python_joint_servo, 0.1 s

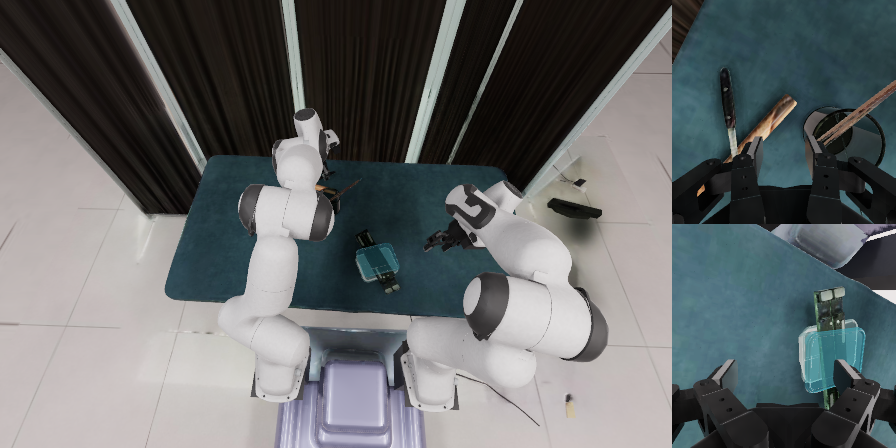R joints -1 -18 -15 -154 21 119 89, 334 -263 186, -14 44 -89, -27 84 46, 81. L joints -24 30 20 -100 -24 131 24, 673 147 152, 7 -15 -99, -88 -48 1, 38. Camera -193 45 1229, 50 3 -86, 5 -100 -1
right.servo_j([-0.017, -0.322, -0.259, -2.689, 0.372, 2.085, 1.556])
right.gripper.move(0.081)
left.servo_j([-0.418, 0.521, 0.350, -1.749, -0.410, 2.286, 0.426])
left.gripper.move(0.038)

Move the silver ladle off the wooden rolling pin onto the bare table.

right.servo_j([-0.016, -0.322, -0.257, -2.692, 0.372, 2.088, 1.560])
left.servo_j([-0.374, 0.642, 0.340, -1.610, -0.460, 2.288, 0.372])
